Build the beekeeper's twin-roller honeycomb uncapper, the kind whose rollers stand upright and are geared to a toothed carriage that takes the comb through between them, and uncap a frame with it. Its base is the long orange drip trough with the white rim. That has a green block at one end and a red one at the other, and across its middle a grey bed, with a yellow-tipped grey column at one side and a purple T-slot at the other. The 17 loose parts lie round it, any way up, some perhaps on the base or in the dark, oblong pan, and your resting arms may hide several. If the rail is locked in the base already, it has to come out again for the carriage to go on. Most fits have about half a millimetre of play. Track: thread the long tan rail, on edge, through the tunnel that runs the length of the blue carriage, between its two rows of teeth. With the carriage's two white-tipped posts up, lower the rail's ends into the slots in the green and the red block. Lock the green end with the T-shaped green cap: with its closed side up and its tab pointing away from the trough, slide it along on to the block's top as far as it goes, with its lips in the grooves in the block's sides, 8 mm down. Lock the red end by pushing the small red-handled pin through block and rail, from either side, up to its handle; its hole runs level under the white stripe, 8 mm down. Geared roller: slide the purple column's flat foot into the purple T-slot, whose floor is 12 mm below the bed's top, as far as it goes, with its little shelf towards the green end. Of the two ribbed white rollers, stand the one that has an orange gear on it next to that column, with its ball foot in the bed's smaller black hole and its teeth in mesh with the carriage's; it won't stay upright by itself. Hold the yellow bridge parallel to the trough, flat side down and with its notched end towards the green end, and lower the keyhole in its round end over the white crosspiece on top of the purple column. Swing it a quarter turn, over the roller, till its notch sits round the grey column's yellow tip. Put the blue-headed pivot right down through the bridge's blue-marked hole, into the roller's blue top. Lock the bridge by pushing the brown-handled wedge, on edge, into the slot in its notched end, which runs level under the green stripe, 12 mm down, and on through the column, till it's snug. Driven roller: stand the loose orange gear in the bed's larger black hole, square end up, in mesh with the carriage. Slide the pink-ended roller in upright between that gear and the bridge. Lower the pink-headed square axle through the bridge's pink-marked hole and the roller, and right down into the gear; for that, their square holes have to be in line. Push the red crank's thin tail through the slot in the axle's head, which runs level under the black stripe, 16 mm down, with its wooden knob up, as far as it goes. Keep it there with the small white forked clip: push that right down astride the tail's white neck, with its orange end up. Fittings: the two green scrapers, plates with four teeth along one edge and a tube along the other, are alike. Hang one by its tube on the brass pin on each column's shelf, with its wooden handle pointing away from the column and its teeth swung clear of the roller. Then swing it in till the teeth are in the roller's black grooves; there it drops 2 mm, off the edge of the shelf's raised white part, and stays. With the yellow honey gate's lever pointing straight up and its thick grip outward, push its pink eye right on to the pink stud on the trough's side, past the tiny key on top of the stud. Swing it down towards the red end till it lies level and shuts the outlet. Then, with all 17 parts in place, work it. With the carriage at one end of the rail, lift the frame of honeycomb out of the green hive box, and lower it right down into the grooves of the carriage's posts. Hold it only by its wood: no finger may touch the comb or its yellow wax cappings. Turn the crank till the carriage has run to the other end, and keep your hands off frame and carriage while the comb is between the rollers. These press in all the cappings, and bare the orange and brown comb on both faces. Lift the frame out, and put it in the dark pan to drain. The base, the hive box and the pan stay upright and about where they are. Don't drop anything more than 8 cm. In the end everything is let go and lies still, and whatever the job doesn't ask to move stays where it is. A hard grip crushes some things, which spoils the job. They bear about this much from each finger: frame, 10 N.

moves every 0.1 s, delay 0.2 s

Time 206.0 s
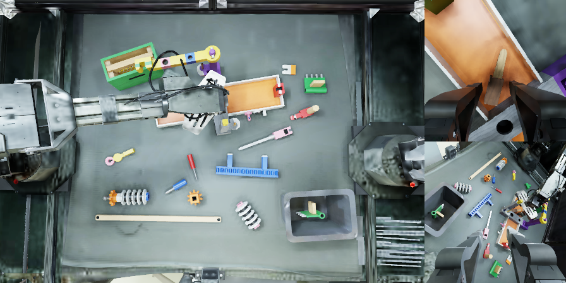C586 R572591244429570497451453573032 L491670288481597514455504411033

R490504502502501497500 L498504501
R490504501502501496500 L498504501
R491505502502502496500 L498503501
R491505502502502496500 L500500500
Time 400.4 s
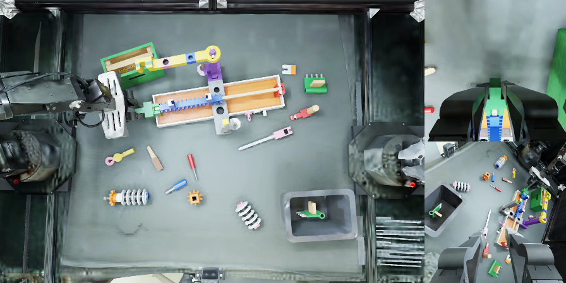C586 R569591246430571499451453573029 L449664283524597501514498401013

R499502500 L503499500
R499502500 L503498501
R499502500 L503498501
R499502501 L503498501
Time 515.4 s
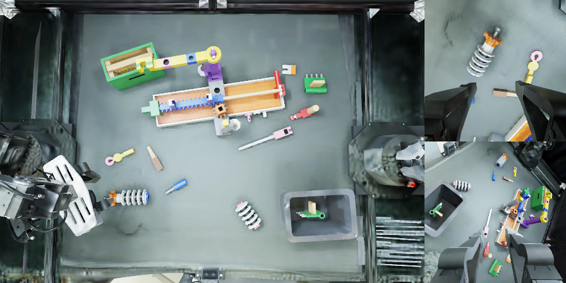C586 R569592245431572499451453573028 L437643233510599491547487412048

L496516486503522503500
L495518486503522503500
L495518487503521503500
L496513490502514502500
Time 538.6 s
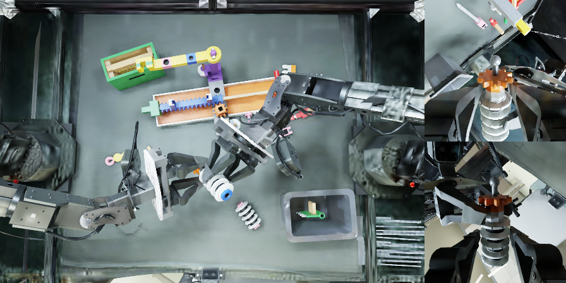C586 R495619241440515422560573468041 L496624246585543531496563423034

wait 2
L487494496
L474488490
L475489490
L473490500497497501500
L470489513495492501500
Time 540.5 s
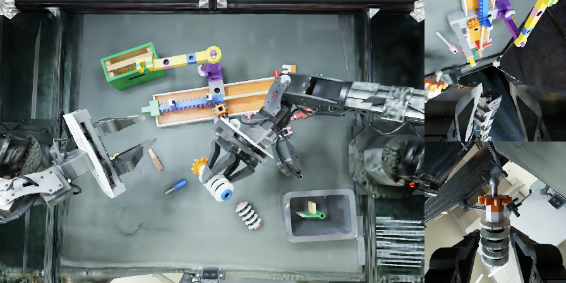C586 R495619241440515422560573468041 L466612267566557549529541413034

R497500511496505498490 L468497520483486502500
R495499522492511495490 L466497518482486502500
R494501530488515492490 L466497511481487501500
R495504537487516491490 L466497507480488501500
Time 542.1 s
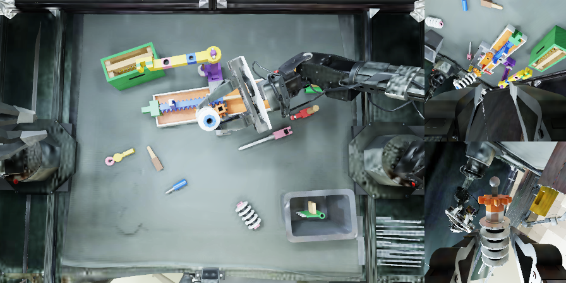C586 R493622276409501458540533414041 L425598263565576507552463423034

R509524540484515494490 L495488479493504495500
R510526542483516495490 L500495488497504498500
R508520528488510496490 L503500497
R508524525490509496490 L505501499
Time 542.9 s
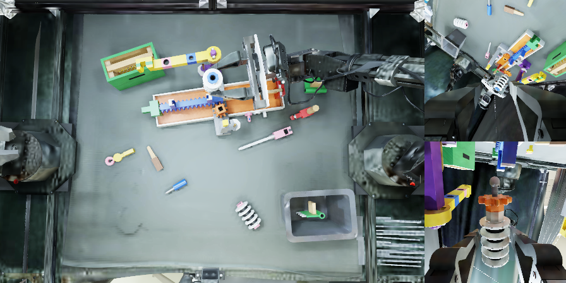C586 R497635296401499483517505401041 L422593256571570498545453424034

R506526506497502498490 L505501498
R506523505498502498490 L505501498
R506517504498502499490 L505501498
R505514502 L505501498
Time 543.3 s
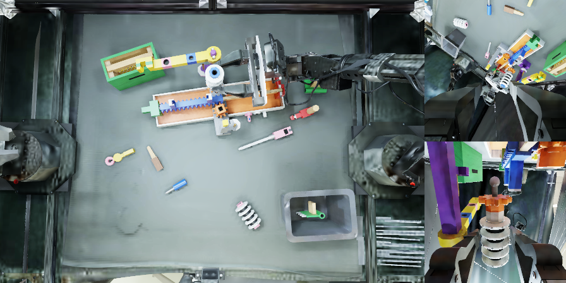C586 R497642299401500487513501401041 L422593257571570499545453424034

R505514501 L505501497
R505514500 L505501498
R505513500 L504502499
R505512500 L504502499
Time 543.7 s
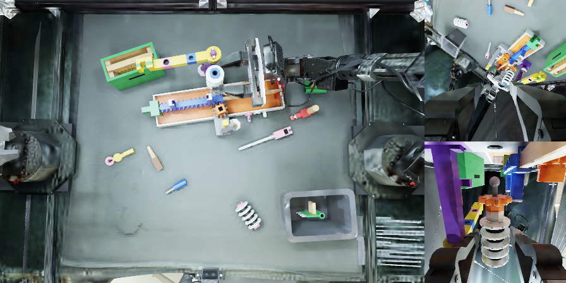C586 R497645299401499488512500401041 L422593257571570499545453424034

R505512500 L504502499
R505512500 L504502499
R505510500 L505502499
R504507500 L505502499
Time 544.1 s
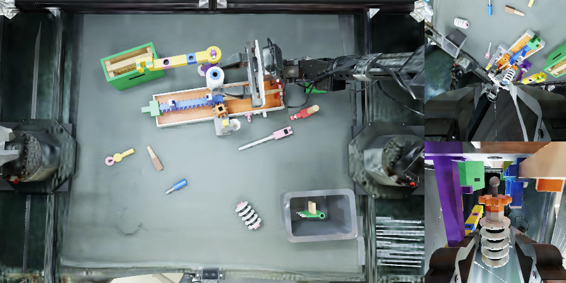C586 R498647299401499488512500401041 L422593257571570498545453424034

R504507501 L504502498
R504506500 L504502499
R504505500 L504502499
R504505500 L504502499
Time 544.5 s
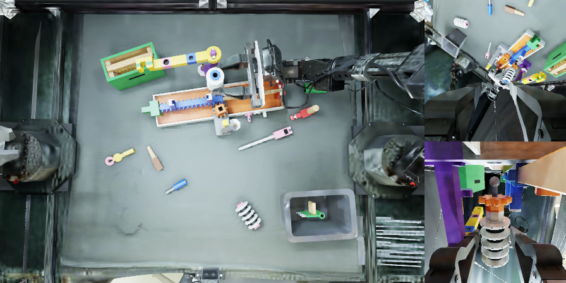C586 R498647299401499488512499401041 L422593257571570499545453424034

R504505500 L504502499
R504505500 L504502499
R504505500 L504502499
R504505500 L504502499
R504504500 L504502498
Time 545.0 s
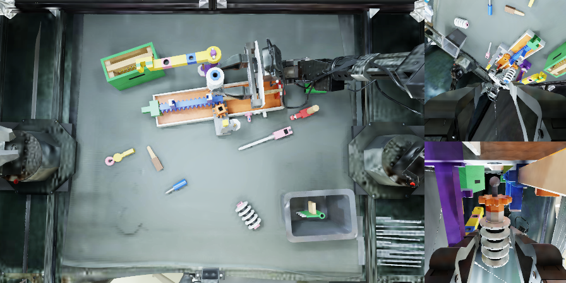C586 R498648299401499488512499401041 L422593257571570499545453424034

R504504501 L504502499
R502502500 L504502498
R501501499 L504502499
R501502499 L504502499
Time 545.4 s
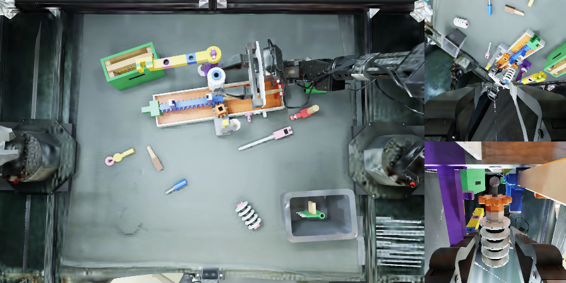C586 R498648300401500488512499401041 L422593257571570499545453424034

R501502499 L504502499
R501502499 L504502499
L504502499
L504502499
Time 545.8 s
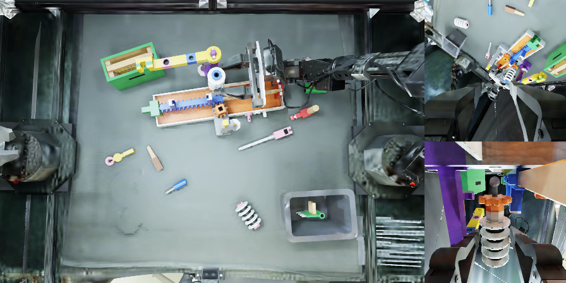C586 R498648300401500488512499401041 L422593257571570498545453424034

L504502498
L504502499
L504502499
L504502499
L504502499
L504502500
L504502499
R500500501 L504502499
R500502500 L504502499
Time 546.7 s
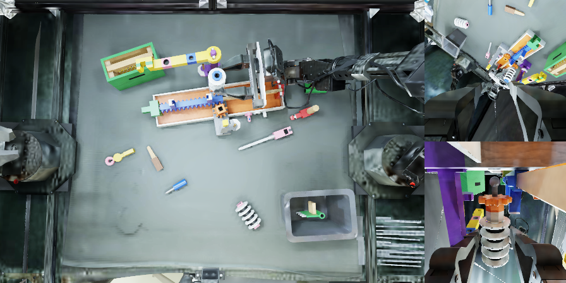C586 R499649300401500488512499401041 L422593256571570498545452424034

R501503500499500500490 L504502499
R501503500 L504502499
R500502500 L504502499
L504502499
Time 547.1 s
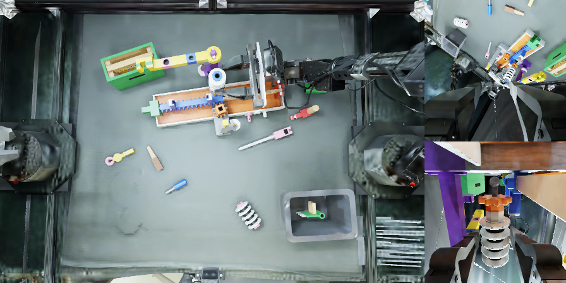C586 R499650300401500488512498401041 L422593256571570498545453424034

L504502499
L504502499
L504502498
L504502498
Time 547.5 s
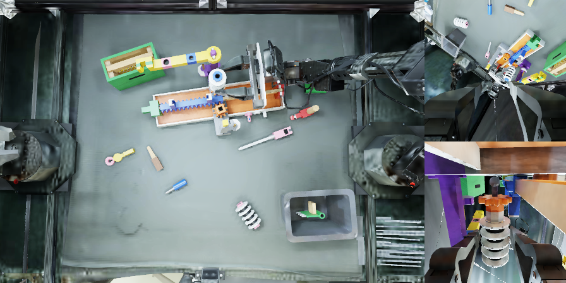C586 R499650299401500488512498401041 L422593257571570499545453424034

L504502499
L504502498
L504502499
L504502499
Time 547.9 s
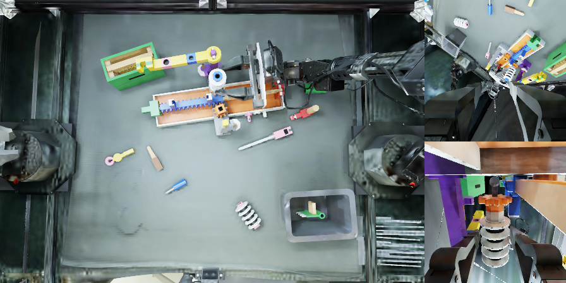C586 R499650300401500488512498401041 L422593256571570498545453424034

L504502499
L504502499
L504502499
L504502499
L504502499
L504502499
L504502500
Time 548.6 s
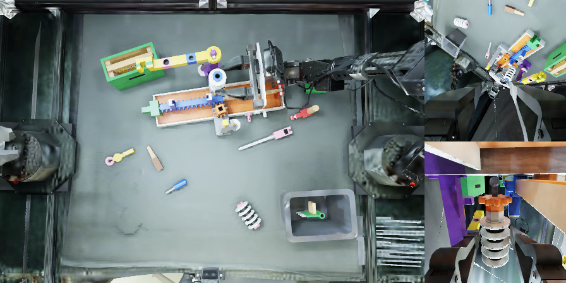C586 R499650300401500488512498401041 L422593256571570498545453424034

L504502499
L504502499
L504502499
L504502499
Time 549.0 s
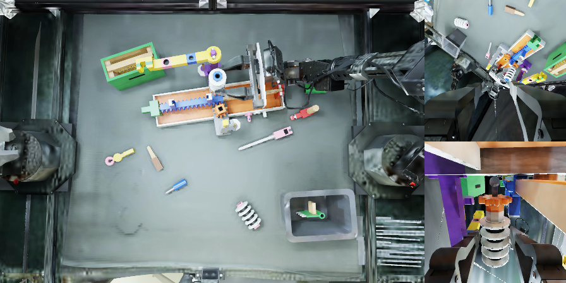C586 R499650300401500488512498401041 L422593257571570498545453424034

L504502498
L504502499
L504502499
L504502499
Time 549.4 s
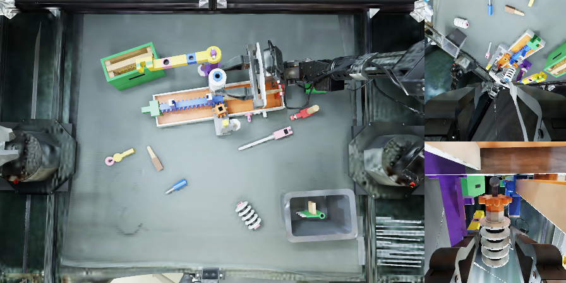C586 R499650300401500488512498401041 L422593256571570498545453424034

R500502500 L504502499
R500503499 L504502499
R500504500 L504502499
R500503500500500501490 L504502499
L503501500
L502500499
hold
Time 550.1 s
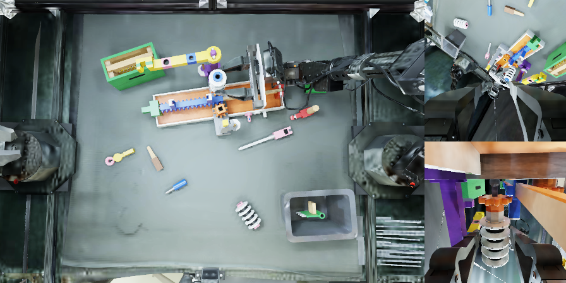C586 R499652300401500488512498401041 L422594256571571498545453424034

hold
hold
R500503500
R500505500
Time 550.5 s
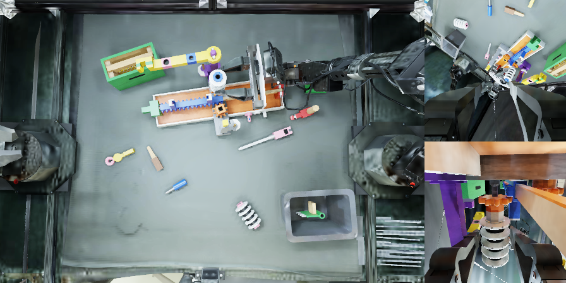C586 R499652300401500488512498401041 L422594256571571498546453425034

R500506500
R500506499
R500505499
R500505499
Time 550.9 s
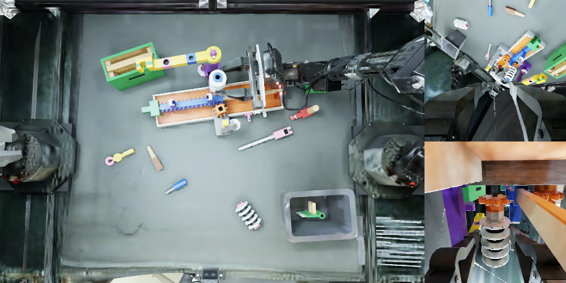C586 R499653300401500489511498401041 L423594256570571498545453425034

R500503499
hold
hold
hold
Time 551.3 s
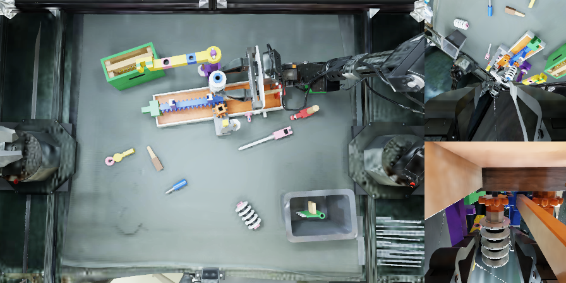C586 R499654300401499489511498401041 L423594256570571498546453425034

R500502499
R500503499
R500504499
R500503499
R500504499
R500504499
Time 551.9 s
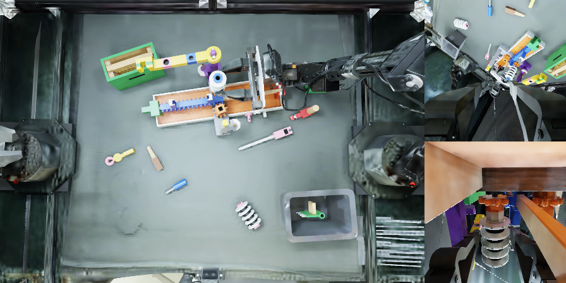C586 R499654300401499488512498401041 L423594256570571498546453425034

R500504499
R500504499
R500504499
R500503499
R500503499
R500503500
R501503500
R501503499
R500503499 L504499504495494502500
R500503499 L508497509491488505500
R500503499 L511497515488483506500
R501503500 L512497513487484507500
R501503500 L513496512487484506500
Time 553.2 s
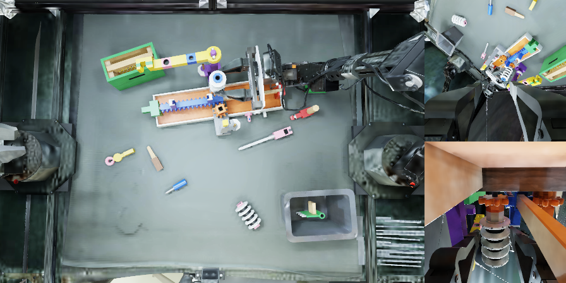C586 R499654300401498488512498401041 L425593259567574500556449435034

R500503499 L513496512488484506500
R500503499 L513497512488483505500
R501503499 L513498514488483506500
R500503499 L513498514489483505500
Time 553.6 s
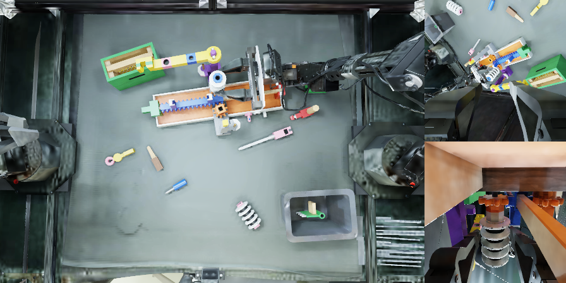C586 R499654300401498488512498401041 L429592263561579501572445457034

R501503500 L513499515489482505500
R500503499 L514499514489482505500
R500503499 L513499515490482505500
R501503499 L513500515490482505505
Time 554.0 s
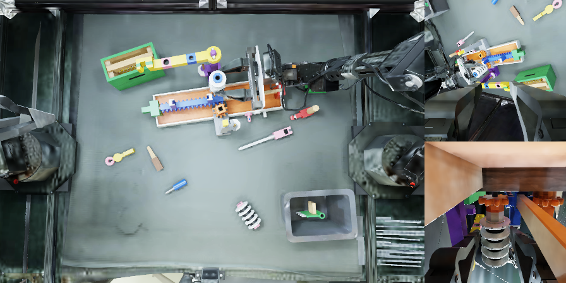C586 R499654300401498488512498401041 L435592268555583503582446482034

R501503499 L513500515490481505505
R501503499 L512501515491481505500
R501503500 L512501515491481504500
R501503500 L512501515492481504500
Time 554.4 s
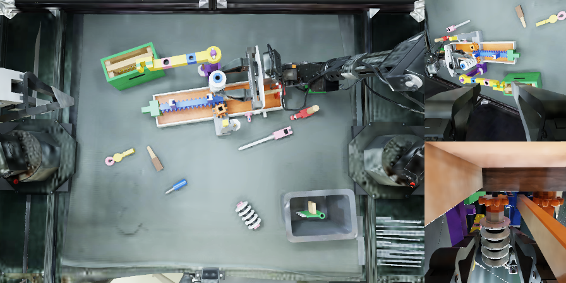C586 R499654300401498488512498401041 L440594273548588504587452509038

R500503499 L512501516492481504500
R501503499 L512501516492481504500
R501503500 L512501516492481504500
R500503499 L512502516493481503505
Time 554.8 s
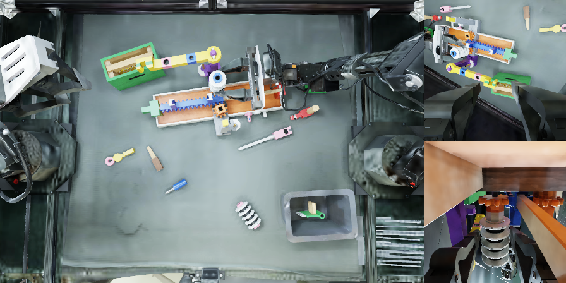C586 R499654300401498488512498401041 L446596278541591504585461535038

R501503499 L511502515494481503505
R501503500 L511503515494480503500
R500503499 L511504516494480504500
R501503499 L512504517495480503500
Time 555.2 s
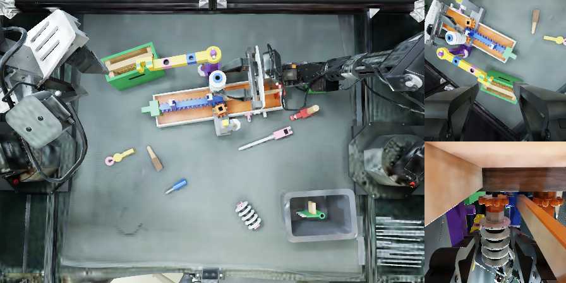C586 R499654300401498488512498401041 L451599283534594505575470559042

R501503499 L511505517495480503500
R500503499 L511505516495480503500
R500503499 L511506516495480503500
R501503500 L511506516496480503500
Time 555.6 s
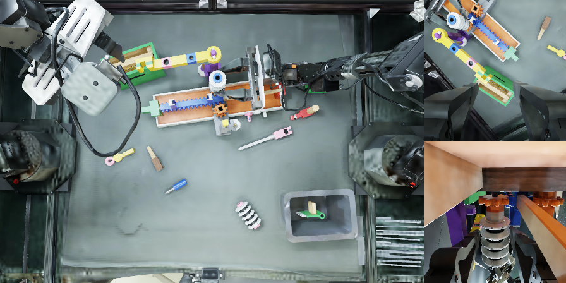C586 R499654300401498488512498401041 L456603288526596505559480578042

R501503499 L510507517496480503500
R501503499 L510507517497480502500
R501503499 L510508518497480502500
R500503499 L510509517497480502500
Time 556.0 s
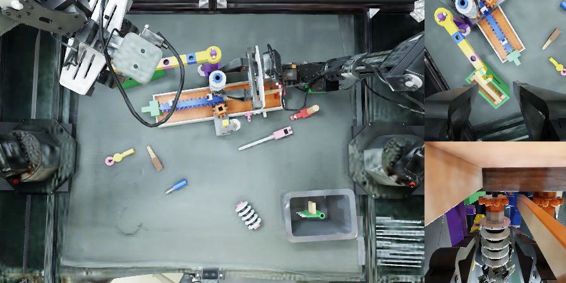C586 R499654300401498488512498401041 L462608293518598505537489592042

R501503499 L510510517497480503500
R501503499 L510511518498480503500
R500503499 L509513518499479503500
R501503499 L509514516499481502500
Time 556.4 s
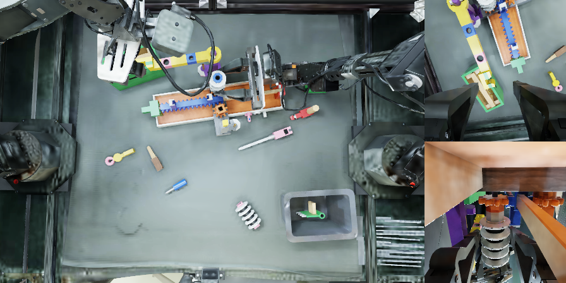C586 R499654300401498488512498401041 L467616299511599503513495599042

R501503499 L507512514500484502500
R501503500 L506509512500488501500
R500503499 L503501509501493499500
R500503499 L501499506501496498500
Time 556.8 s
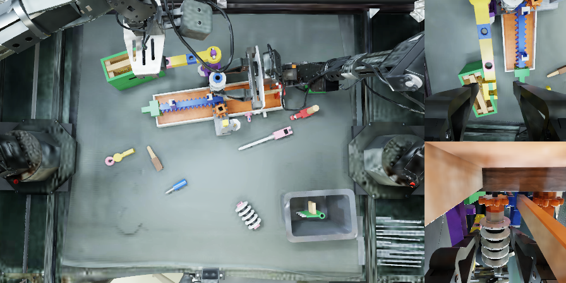C586 R499654300401498488512498401041 L471624303504600502492498600042

R501503499 L500498504501497498500
R501503499 L500500504501497498500
R501503499 L499499503501498498500
R501503500 L497498503
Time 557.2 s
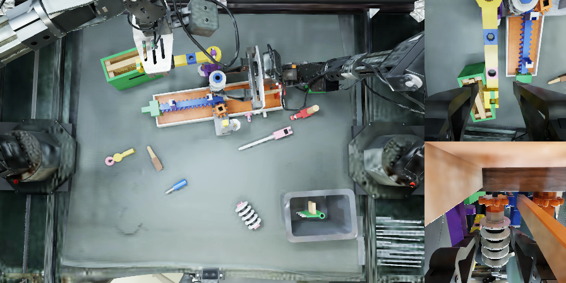C586 R499654300401498488512498401041 L472627304504600502488498599042

R500503499 L496496503501498499500
R501503499 L496496502
R501503499 L496497502
R501503499 L496498501
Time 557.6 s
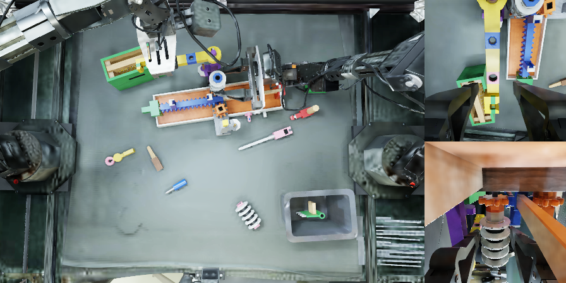C586 R499654300401498488512498401041 L473629304503600502486498599042

R501503499 L496496501
R501503499 L496494501
R501503499 L495492501
R501503499 L495492501
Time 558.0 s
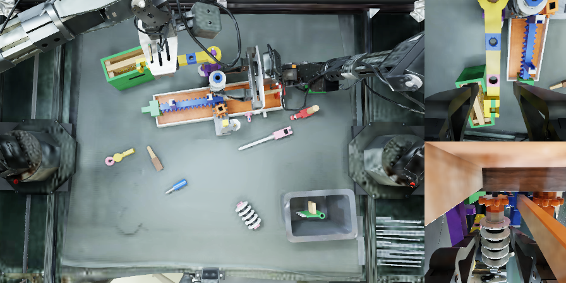C586 R499654300401498488512498401041 L473631305503600502486498599042

R501503499 L496491501
R501503499 L497491501
R501503499 L497491501
R501503499 L497490501
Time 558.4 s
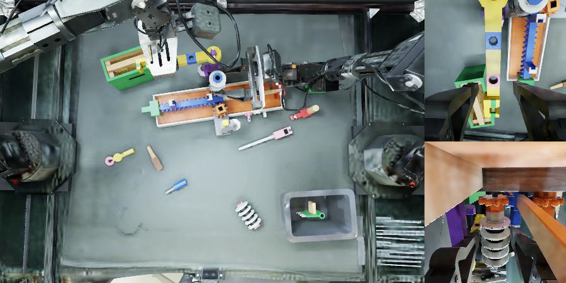C586 R499654300401498488512498401041 L473632305503600502485498599042

R501503499 L497491501
R501503499 L497491501
R501503499 L497490501
R500503499 L497491501
R500503499 L497491501
R500503499 L497491501
R501503500 L497490501
R501503500 L497491501
R500503499 L497491501
R500503499 L497491501
R501503500 L497490501
R501503500 L497491501
R500503499 L497491501
R500503499 L497491501
R501503500 L497491501
R501503499 L497491501
R501503499 L497491501
R500503499 L497491501
R501503500 L497490501
R501503499 L496490501
R501503500 L496490501
R500503499 L497490501
R501503499 L497490501
R501502499 L497490501
R500503499 L497490501
R500503499 L497490501
R501503499 L497491501
R501503499 L497493500
R501503500 L499497500
R501503500 L499498500
R501503500 L499498500
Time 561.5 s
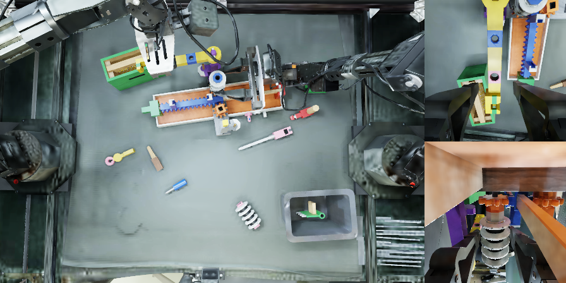C586 R499654300401498488512498401041 L472630305504600503485497599042

R501503499
R500503499 L499498499
R500503499
R501503499
R501503500
R501503500
R501503500 L500502500
R500503499 L501505500
R500503499 L500507501
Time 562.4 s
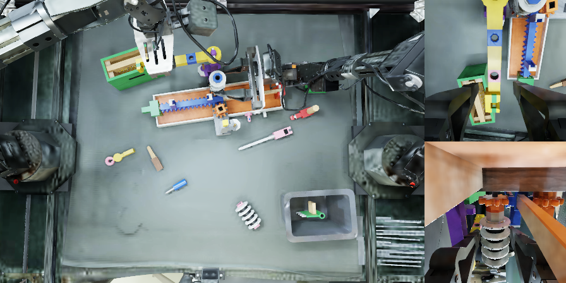C586 R499654300401498488512498401041 L472629305504600503485497599042

R501503499 L501507500
R501503499 L501508500
R501503500 L501508500
R500503499 L501509500
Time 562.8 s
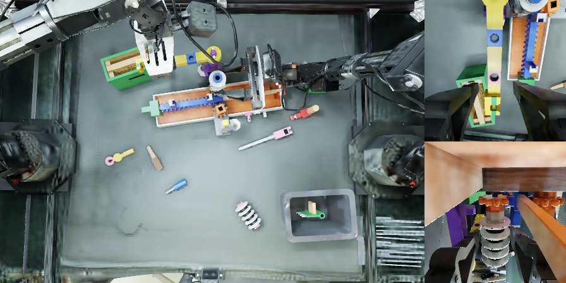C586 R499654300401498488512498401041 L472631305505600503485497599042

R501503500 L501509500
R501503500 L502509500
R501503499 L502510500
R500503499 L502510500
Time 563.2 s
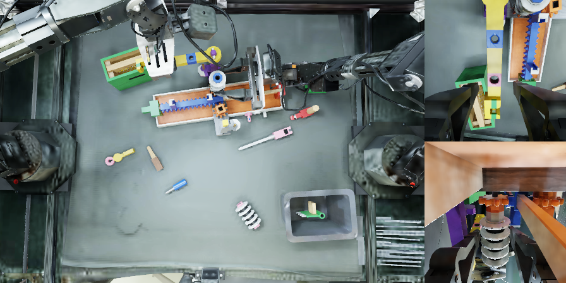C586 R499654300401498488512498401041 L472633305505600504485497599042

R500503499 L501511500
R501503499 L501512499
R501503499 L501513499
R501503500 L501513500
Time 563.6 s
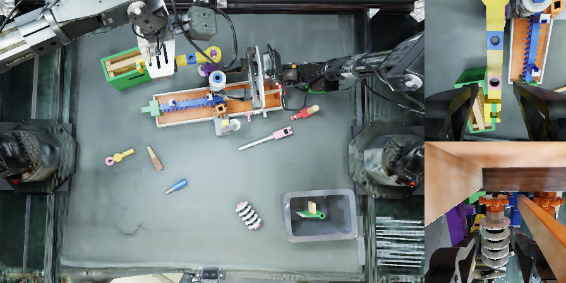C586 R499654300401498488512498401041 L472635305506600504485497599042

R501503500 L502512500
R501503499 L502512499
R501503499 L501512500
R500503499 L501514500
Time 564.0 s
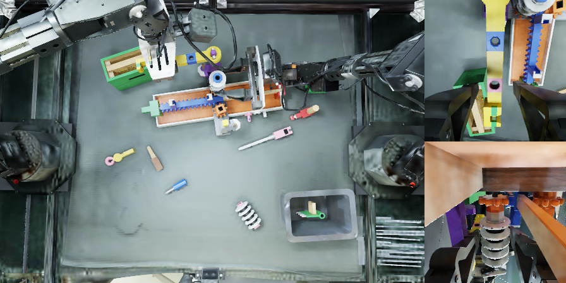C586 R499654300401498488512498401041 L472636305506600504485497599042

R500503499 L501512500
R501503500 L501511499
R501503499 L501511499
R500503499 L501511499
